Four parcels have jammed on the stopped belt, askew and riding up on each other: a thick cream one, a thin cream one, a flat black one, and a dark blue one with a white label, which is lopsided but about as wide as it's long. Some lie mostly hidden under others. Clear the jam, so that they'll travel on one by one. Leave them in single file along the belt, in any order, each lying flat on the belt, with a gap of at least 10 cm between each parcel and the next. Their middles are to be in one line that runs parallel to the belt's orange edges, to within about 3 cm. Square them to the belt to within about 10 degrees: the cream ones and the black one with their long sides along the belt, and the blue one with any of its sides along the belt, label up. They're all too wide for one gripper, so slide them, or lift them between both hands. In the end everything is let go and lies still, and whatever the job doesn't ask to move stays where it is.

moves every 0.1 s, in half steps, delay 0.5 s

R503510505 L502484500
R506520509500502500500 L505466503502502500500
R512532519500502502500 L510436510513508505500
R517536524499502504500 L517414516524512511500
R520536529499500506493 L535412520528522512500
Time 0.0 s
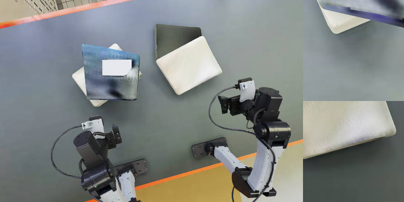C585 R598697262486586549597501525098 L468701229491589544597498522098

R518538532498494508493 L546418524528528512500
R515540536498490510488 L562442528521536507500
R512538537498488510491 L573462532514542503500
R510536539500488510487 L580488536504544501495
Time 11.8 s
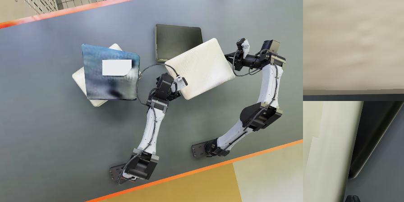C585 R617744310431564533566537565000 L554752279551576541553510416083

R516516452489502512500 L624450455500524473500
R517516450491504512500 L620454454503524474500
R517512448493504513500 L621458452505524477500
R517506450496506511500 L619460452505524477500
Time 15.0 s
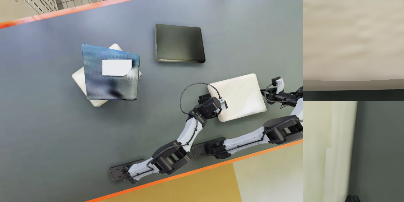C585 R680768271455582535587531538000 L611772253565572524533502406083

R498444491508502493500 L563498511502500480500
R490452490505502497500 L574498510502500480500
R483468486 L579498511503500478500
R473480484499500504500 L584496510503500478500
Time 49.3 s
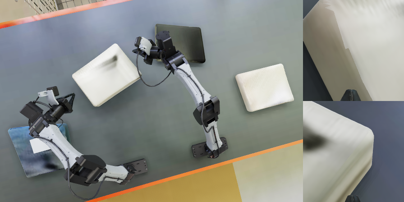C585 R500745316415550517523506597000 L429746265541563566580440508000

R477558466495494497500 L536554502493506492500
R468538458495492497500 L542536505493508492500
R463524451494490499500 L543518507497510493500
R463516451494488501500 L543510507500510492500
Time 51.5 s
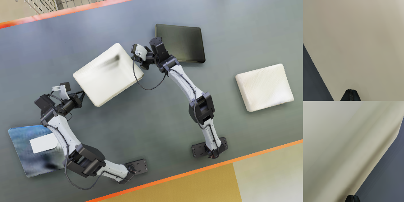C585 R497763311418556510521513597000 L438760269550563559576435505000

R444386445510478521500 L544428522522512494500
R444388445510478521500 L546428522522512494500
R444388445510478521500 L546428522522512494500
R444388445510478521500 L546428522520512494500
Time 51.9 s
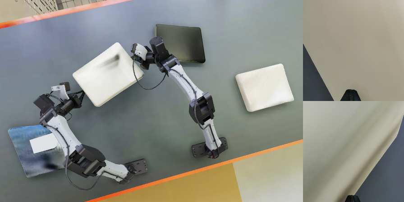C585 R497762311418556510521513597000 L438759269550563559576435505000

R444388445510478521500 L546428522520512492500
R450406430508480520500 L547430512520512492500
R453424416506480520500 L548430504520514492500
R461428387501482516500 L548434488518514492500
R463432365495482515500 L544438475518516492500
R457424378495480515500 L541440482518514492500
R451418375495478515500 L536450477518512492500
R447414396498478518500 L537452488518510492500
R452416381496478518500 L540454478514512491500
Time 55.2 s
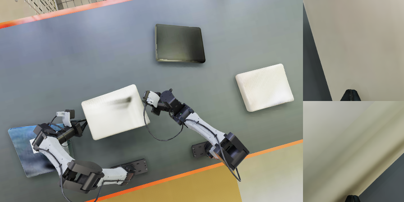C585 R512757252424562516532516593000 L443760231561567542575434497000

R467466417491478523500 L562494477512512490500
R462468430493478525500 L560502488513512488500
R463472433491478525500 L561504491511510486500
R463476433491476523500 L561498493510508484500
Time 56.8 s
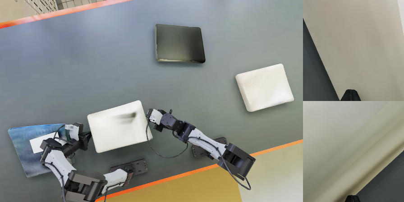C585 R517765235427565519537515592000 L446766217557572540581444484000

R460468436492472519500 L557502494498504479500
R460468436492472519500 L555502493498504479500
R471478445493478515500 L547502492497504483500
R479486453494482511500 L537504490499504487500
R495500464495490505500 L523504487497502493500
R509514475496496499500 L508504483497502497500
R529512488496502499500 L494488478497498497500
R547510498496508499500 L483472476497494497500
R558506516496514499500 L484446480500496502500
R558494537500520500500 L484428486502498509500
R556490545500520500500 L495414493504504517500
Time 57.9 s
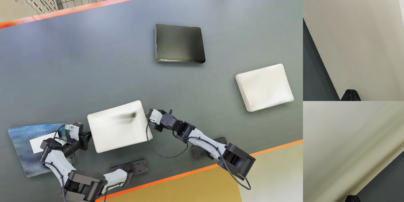C585 R517765235427565520537515592000 L446766217557572540582444483000

R557494541499518496500 L496402499509506526500
R559494539499516496500 L503400507510510529500
R555490540501516496500 L510404512510514529500
R552484542502516498500 L520412523510520529500
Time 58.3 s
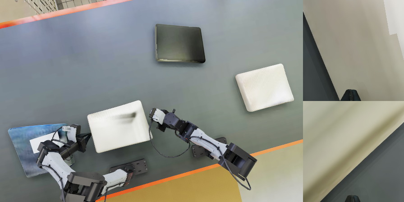C585 R522767236428567520541517590000 L445762215559570540580441487000

R550480543502514498500 L526414530510524529500
R550476545504514499500 L533420536512528529500
R545472548506514501500 L536426541514530532500
R544470550506514501500 L540434543514530530500
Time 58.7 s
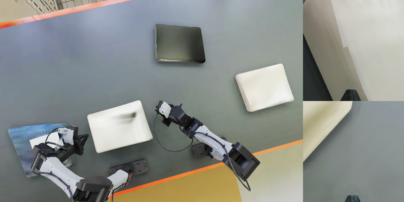C585 R531768244434571526551518584000 L444748216553574542585449484000

R545470548504514501500 L543440546513532525500
R545470547504514501500 L544450550511532523500
R545470547506514501500 L548456553512534519500
R547472547506514501500 L547466555511534517500
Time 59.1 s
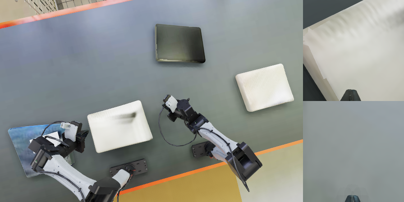C585 R541769252440575530561518577000 L449735225547579540588464468000

R549474547504514499500 L545474557509532516500
R550476545502514498500 L545488559509532514500
R550478545502514498500 L544498561509530514500
R552484544500514498500 L542502562513528515500
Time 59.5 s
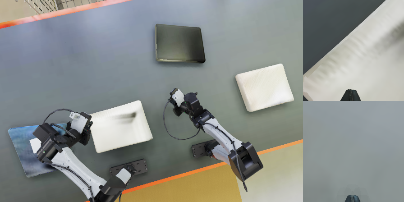C585 R549769258445577533568519571000 L455728234545581538584475452000

R552490542498514498500 L542504562513528515500
R553490540498512498500 L542506562513526515500
R553488540500512500500 L541510564515524516500
R553488540500512500500 L542514562516524514500
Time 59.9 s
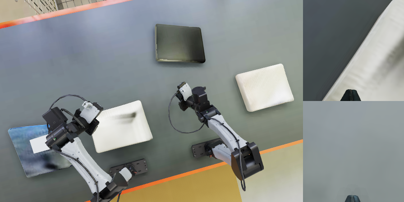C585 R557766266449578537574519564000 L463723245546582535575486436000

R553490540498512500500 L542514560514522513500
R551490540498510500500 L540518560514520511500
R551490540498510500500 L540520562516520512500
R553490540498510500500 L540524562516518512500
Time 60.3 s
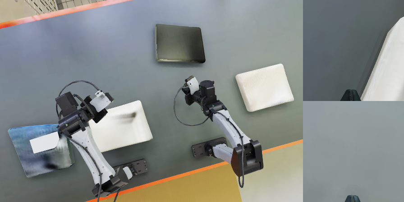C585 R566766273454580539580519556000 L471724258545582536565498424000

R553490540498510500500 L540526562516518512500
R552490542498510500500 L540528560516516512500
R552490542498508500500 L538530559516516510500
R553490540498508500500 L539532557516514510500
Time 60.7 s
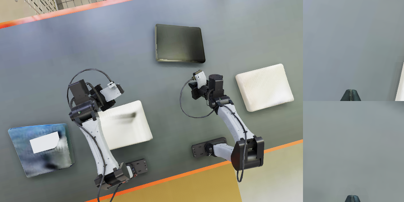C585 R577765280457581539585521548000 L480727271545580539553512416000

R553490540500508502500 L539538555514514509500
R553490540500506502500 L540542554514512509500
R552492542498506502500 L538546553514512509500
R550492541498506502500 L536552551512510509500
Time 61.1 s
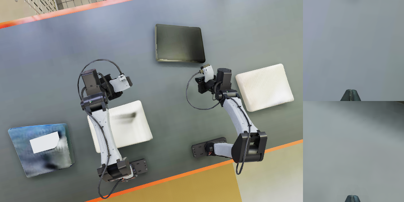C585 R585765286460583539588523542000 L487730281545578544545523413000

R550492543 L537558549510510508500
R550492543500504502500 L537564549511510506500
R550494545498504502500 L535564548513510507500
R547496547 L535564546513508507500
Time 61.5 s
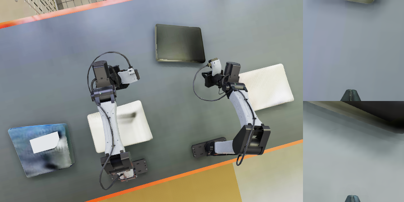C585 R594764293462584539590525536000 L495734293546573550536536414000

R545498547500502502500 L534564544513508507500
R543500548500500502500 L534570544513506507500
R540500552497500503500 L532574544513506507500
R531504556499498504500 L530578541511504506500
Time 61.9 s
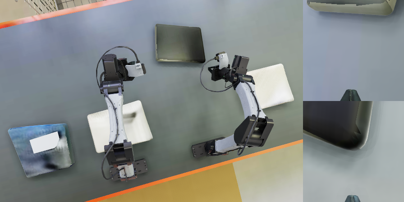C585 R603764301462585537591527531000 L502741304547568556530547417000

R524508560499496504500 L528578539511504506500
R504514556499490504500 L526578540513504507500
R488518555499486504500 L526572540515504505500
R487512534502490502500 L515548528511500506500
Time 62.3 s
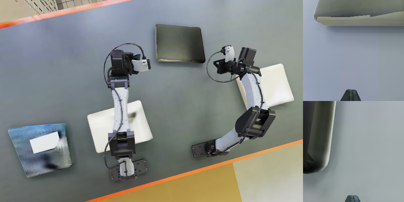C585 R610765309462585535591529528000 L509749314549562561525558422000

R469510522502488500500 L519540518507502506500
R454508513502486500500 L525528518509502506500
R446508511502484502500 L527528518507504504500
R444510502500486502500 L529528508503504505500
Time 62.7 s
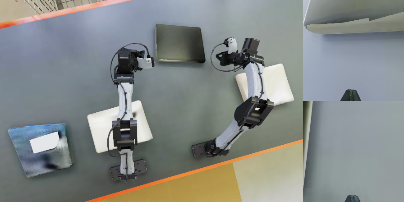C585 R614767319459586532590532529000 L515761321551556565521565427000

R453510498500488502500 L523522505
R460506496500490500500 L520510504501502504500
R464506494500492500500 L515506507
R466508495500492500500 L511508506501502504500
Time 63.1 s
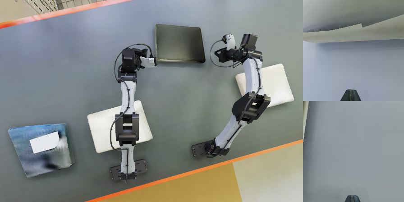C585 R611770323457585530588532534000 L520768325553552567519569431000

R467510493500492500500 L510514502
R469510491498492500500 L510516500
R468512489498492502500 L514516501499502504500
R474512488498494502500 L508514502
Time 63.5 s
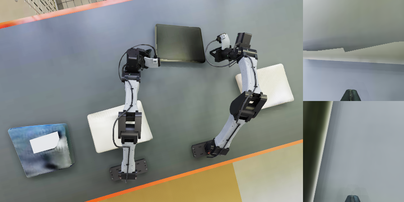C585 R606771323456585528587533538000 L525769325555552566517570431000

R478512487 L502512502
R482512488 L496510501
R482512488 L496508501
R482512488 L496508501
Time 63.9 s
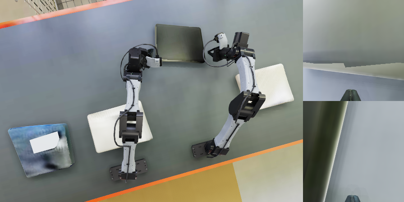C585 R604771324455585528586532540000 L527770326556552565516570431000

R482512488 L496508501
R486506491 L496508501
R491498496 L496508501
R498496500 L496506501
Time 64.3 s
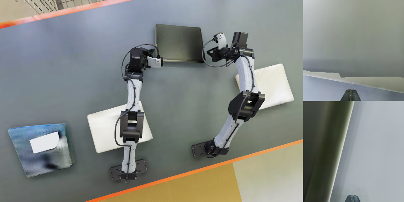C585 R603771324455585528585532540000 L528770326556552565515570430000

R500496500
R502494502
R502494500
R500494500
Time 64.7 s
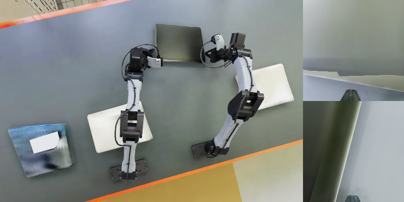C585 R601773322454585525585534541000 L528771326555552565515570431000

R500494500
R502492502
R502492502
R502492502
R502492502
R502492502
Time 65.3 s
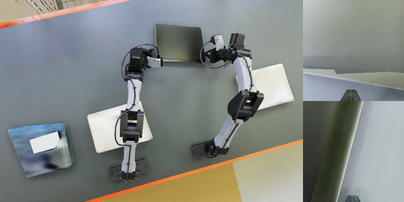C585 R600773322454585525585534541000 L528771326555553565514570430000

R502492502
R502494502
R502494502
R502494502
R502494502
R502494502
R496494501 L506500499
R490494500502498498500 L513500499
R480494500502496502500 L521498496500504500500
R470496496499494504500 L530498492500508498500
R457498493498492510500 L543496489499512496500
R448496493499490512500 L553496483499516494500
R439488491499488516500 L564488479500518492500
R426482490500486520500 L575480475500522490500
R430462493500486518500 L573458477502522490500
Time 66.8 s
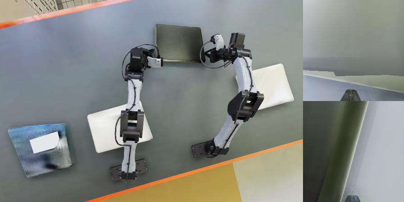C585 R599772323453585526584533542000 L529771326555553565514570430000

R434446494502486519500 L568434480504520491500
R439426499504488517500 L565410481506520491500
R443410506509488516500 L563386483508520491500
R443418508511490515500 L563388485510520490500
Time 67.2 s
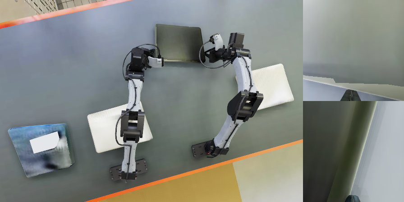C585 R599772323453585526584533543000 L529771326555553564514570430000

R445436511511490515500 L564388489517520489500
R446460505507490514500 L565394491519520488500
R467480503502494509500 L553400493517516489500
R491492502 L533408497516510491500
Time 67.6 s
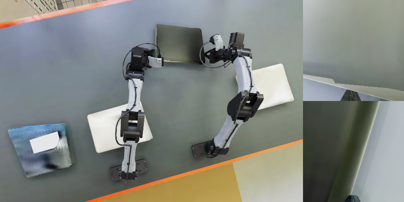C585 R598768320452585522583536542000 L529771325554557561513566426000

R499494504 L520412502516506493500
R501496504 L518422502513506495500
L510450500509502498500
L500486500
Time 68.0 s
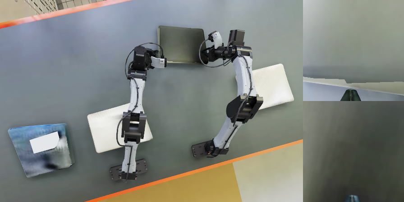C585 R591761322447581524579538547000 L534768323558556559511566426000

R502506500 L494512501
R502506500 L492520498
R502506500 L492518498
R500506500 L492518498
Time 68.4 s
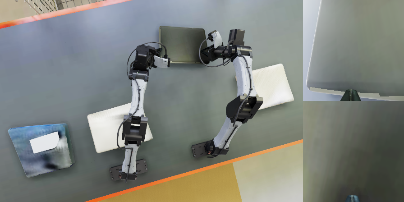C585 R590759322446580524579539548000 L538756323563549560510572431000

R500506500 L492518498
R500508498 L494518499
R500508500 L494514499
R500508498 L496512499
R500508498 L498510500
